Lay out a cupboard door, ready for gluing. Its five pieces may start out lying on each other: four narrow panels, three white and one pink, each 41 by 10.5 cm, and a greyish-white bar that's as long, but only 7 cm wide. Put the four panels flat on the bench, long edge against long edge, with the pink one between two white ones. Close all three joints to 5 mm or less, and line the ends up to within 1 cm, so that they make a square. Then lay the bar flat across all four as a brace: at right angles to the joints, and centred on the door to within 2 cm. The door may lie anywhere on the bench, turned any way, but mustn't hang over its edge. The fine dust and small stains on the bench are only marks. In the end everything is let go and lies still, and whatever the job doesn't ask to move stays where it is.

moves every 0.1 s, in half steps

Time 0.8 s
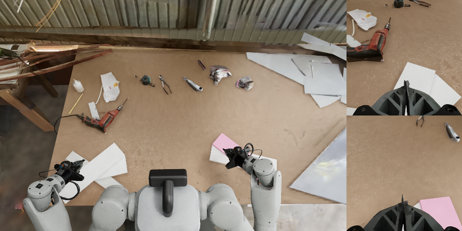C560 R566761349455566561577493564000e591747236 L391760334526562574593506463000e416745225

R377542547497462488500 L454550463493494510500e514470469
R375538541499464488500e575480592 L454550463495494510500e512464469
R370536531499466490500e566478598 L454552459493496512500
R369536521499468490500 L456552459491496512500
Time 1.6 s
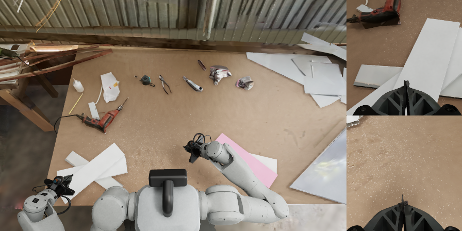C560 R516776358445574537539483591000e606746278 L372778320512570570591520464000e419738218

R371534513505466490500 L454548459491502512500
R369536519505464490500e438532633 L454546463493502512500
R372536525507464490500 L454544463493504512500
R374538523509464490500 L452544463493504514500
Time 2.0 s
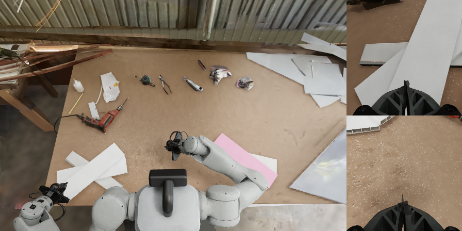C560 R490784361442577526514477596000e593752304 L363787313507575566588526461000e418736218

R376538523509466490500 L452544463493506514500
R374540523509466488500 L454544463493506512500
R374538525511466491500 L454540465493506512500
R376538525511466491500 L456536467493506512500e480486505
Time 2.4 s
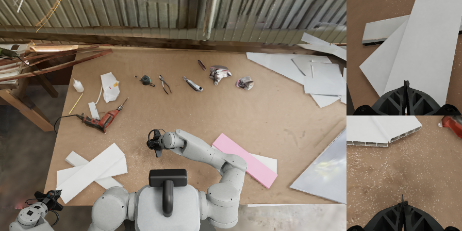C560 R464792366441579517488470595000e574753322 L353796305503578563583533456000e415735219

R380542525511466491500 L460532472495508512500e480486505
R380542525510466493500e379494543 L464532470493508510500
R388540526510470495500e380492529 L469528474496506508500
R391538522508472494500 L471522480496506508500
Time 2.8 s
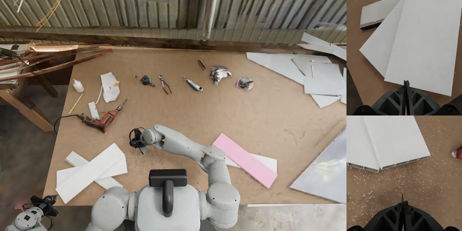C560 R439799370441580509465464587000e551751330 L346801300501580560578537450000e412733220

R413532521508476494500 L477518485496504508500
R427528520508480496500 L481514489498504506500
R453522517506488496500 L488510491
R467514510504492498500 L490508493500502502500
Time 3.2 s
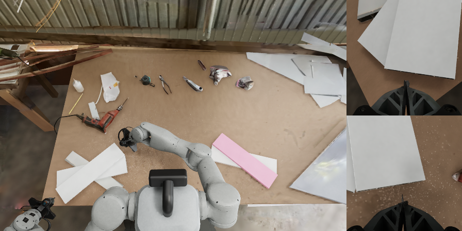C560 R425804373441581505454461580000e535746333 L343804297499581559576539447000e411733221

R486506507 L496504498
R498502504
hold
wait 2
R498516500 L504516504
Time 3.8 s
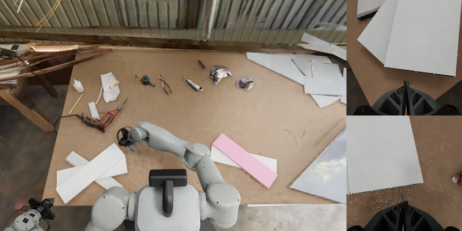C560 R424804374441581505453460579000e533746333 L343805297499581559575539447000e411734221

R494530496 L508530508
R493536490 L508534506
R495532490 L506528504
R496530494 L504526502
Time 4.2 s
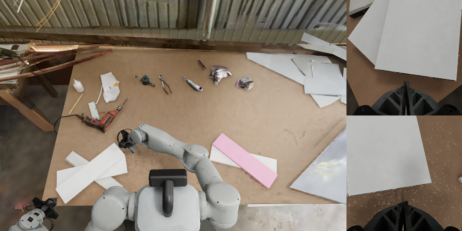C560 R423810373441581506453460579000e531747331 L344811299499581559575539447000e411736223

R496528494 L504524502
R491520487 L510518507
R485512483 L515510513
R481506481 L519504515
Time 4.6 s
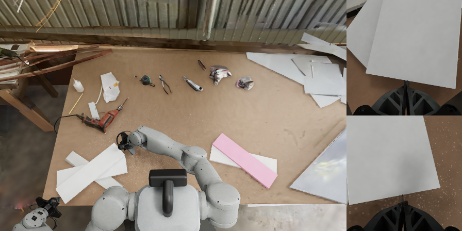C560 R421813371441581506453460579000e530748330 L346814300499581559575539447000e411737223

R481504481 L519502517
R487504485 L513500511
R489500483 L511500511
R489500481 L512500509
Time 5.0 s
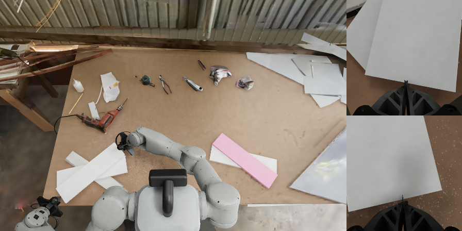C560 R421814371442581507453460579000e529748330 L346814301498581558576539448000e412738223

R489500481 L512500509
R489500481 L512500509
R489500481 L512500509
R489500481 L512500509
R489500481 L512500509
R495480484 L513480513
R499462486498498500500 L517460517
R530462498498504502500 L536464544502510500500
R560474509498510504500 L554484565502516500500
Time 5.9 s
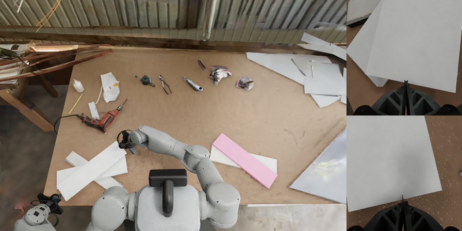C560 R427810373444582509456461581000e536748331 L350809305499582558574539446000e412737222

R595490519498514504500 L581494593502522498500
R609492522498516504500 L588496607502524498500
R619494525498520504500 L597494618502528500500
R617494525498520504500e598524468 L599494618502526500500
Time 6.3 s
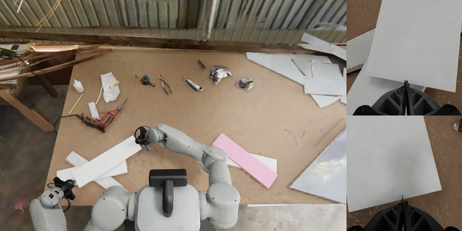C560 R452809381445582517468460586000e557752329 L366810324508582557565539435000e408739226

R617494525498518504500e588520461 L603494618504526498500
R615494525498520504500 L603494618504526498500
R611494524500520502500 L605492618502526498500
R609494524500518502500 L605490618502528498500
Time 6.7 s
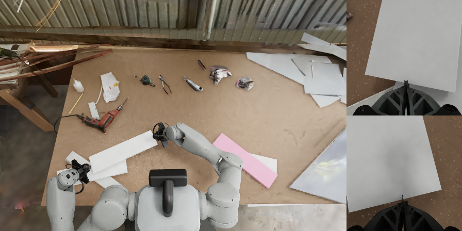C560 R478809389449582526482460590000e574753322 L384810346517582555555538426000e401742237

R605496524498518504500 L608490616504528498500
R601496522498518504500 L608490616504526500500
R599496522498518504500e547504457 L608490614502524498500
R595494521500516504500e541504456 L608490614502526498500
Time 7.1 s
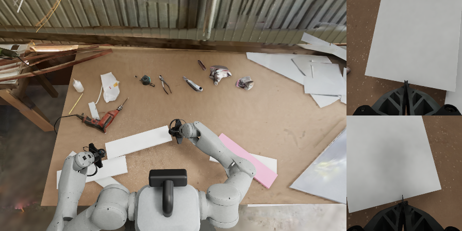C560 R500809395453582533495460592000e585752315 L401810365524582552544538419000e393744253

R591496519500516504500 L608488614504526498500
R589496519500516504500 L608486612504524498500
R585496521498516506500 L608484612504524498500
R587498523498518504500 L612482615504524496500
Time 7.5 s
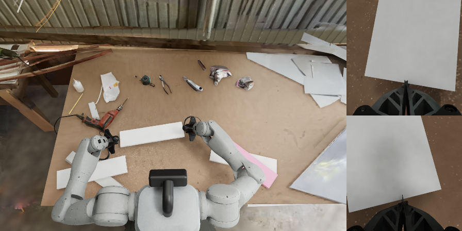C560 R524809402458582540509460591000e594750308 L422811388532583546529538412000e393750278

R585502525500516504500 L614486613504522494500
R581508525500514504500 L614490607504520494500
R565520524498510502500e501508490 L601502584504514494500
R549528525500506502500e490512497 L588512565502510496500
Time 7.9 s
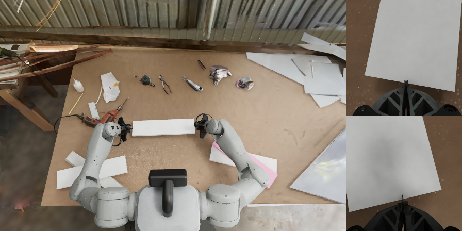C560 R542811408463582544519460590000e597748306 L439813406537582544520539410000e403755298

R523528517 L564518538500506496500
R511522511 L551514523500504496500
R492510504500496504500 L532508508
R484500501 L524500501
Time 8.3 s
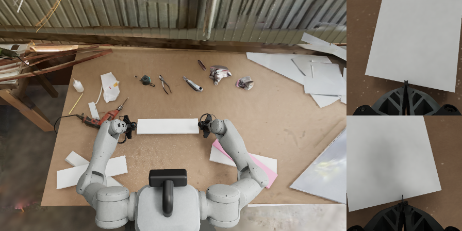C560 R548815410464582545520460590000e596749306 L444816410537582543519539410000e408757303

R478496499 L518498499
R478496499 L518498499
R478496499 L518498499
R478496499 L518498499
R478498497 L518498497
R478498497 L518498497
R478510497 L520510497
R478522499500496504500 L520522497
R478526497498496504500 L522528495
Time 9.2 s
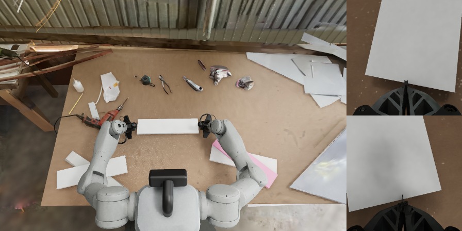C560 R548818411463582545520460589000e595750306 L444818411537582544519539410000e409757304

R478524495 L522524495
R478518495 L520518495
R478518495 L520516495
R478512495 L520510495
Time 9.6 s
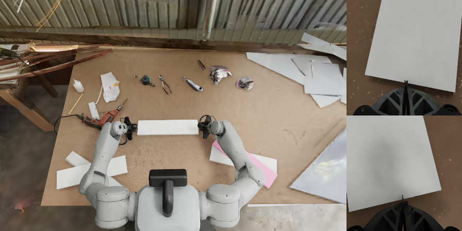C560 R548821411463582544520460590000e594751307 L444822411537582544519540410000e410758304

R478506495 L520506495
R478500495 L520504495
R478500495 L520504495
R478500495 L520502495
R478500495 L520502495
R478500495 L520502495
R478500495 L520502495
R492500496 L504502494
R506500496 L490502493
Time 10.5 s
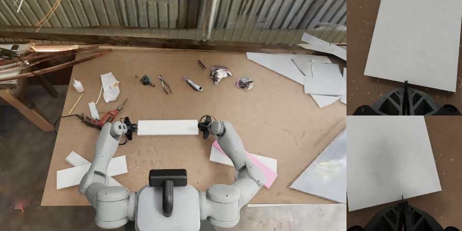C560 R548822411462581544519460590000e594751307 L444822410538582544519539410000e410758304

R512488495 L486490495
R518476497 L482478499
R500454494 L476452491
R481438489498498500500 L471432482
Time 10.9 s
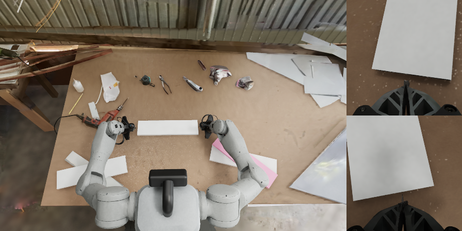C560 R549816409461582543519462590000e596749306 L441816409539581543519538410000e406756301

R440444470496492502500 L435444454500496504500
R408456455492490502500 L404464428498494508500
R387474439490486501500 L385486409493494510500
R381484437490486501500e471524508 L385492407493496510500
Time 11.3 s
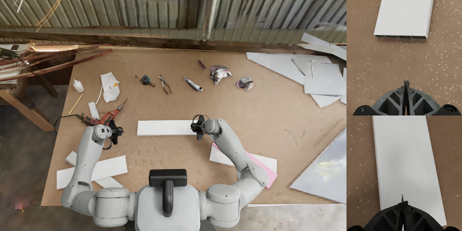C560 R531808400459584535513467594000e595749307 L423808396534583543520538410000e395750288

R381490437490486499500e463528512 L385498405493496510500
R380492435488486501500 L383500405494494508500
R384496435488486501500 L383504405494494508500
R383494437490486499500 L383506403493494510500
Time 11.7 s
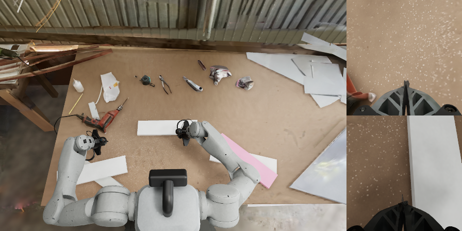C560 R508807387456587524504475597000e588754310 L400806378529586542521537410000e387741272

R384496435488486499500 L387508403491494510500
R381496437488486499500 L387508403492494508500
R383498439490486499500e430524526 L385508403492494508500
R383500437490486499500e425524524 L385508403492492508500
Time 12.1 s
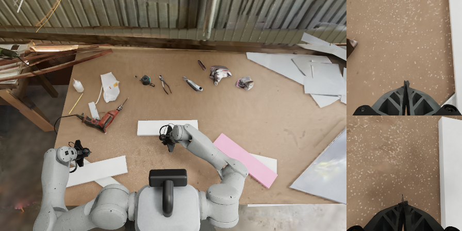C560 R485807375455589513495482598000e575757316 L377806361522589539522535409000e386735260

R386502433488488499500 L385510403492492508500
R388504435488488497500 L385508405494492506500
R387502437488488499500 L387506405494490506500
R387504437488486499500 L385506407494490508500
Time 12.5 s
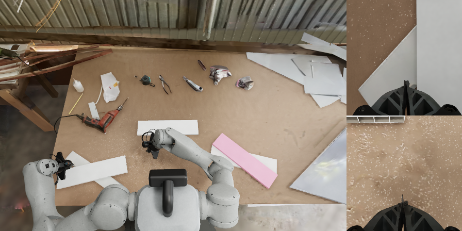C560 R465807363455589504487490599000e561759321 L357807345517591537524533408000e387734254

R397504442488488497500 L391506412494492506500
R403504444490490495500 L395506414494492506500
R418504455492492498500 L410502429494494506500
R432504462492492498500 L425502442496494504500
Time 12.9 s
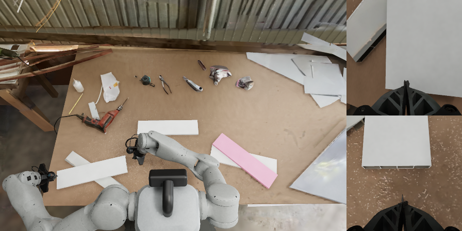C560 R443808351457590493479497598000e544759323 L336808327512593534526530408000e386731253

R457504476494494498500 L448500461498496504500
R469500480 L463500474
R486502491 L483498489
R494500496 L492498496
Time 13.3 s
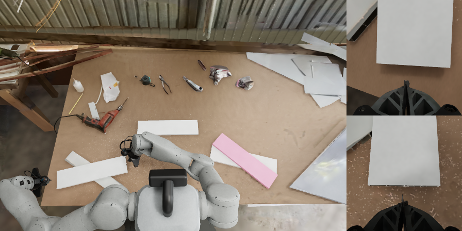C560 R438808348458590490477499597000e538758324 L329808322510594533527529408000e385730255

hold
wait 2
R494516500 L504516502
R488532499 L508530502
R488536493 L510536501
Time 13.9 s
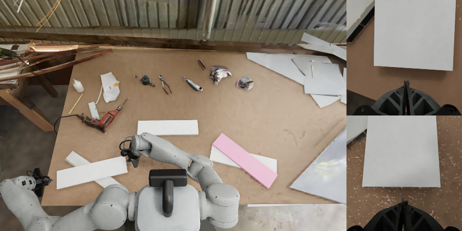C560 R437812349458590491477499597000e537758322 L330812323510594533527530408000e385730255

R492532494 L508532500
R494528496 L506528500
R496526496 L504526500
R488518493 L512520501
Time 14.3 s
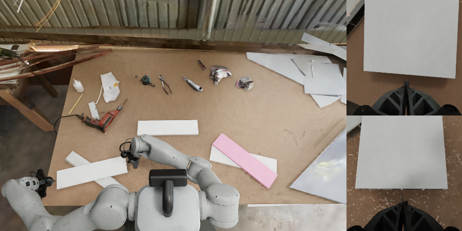C560 R436817348458590491477499597000e535760321 L331817323510594533527530408000e385732256

R480512491 L520512503
R475506491 L526506505
R475504491 L524502503
R482500493 L518502501
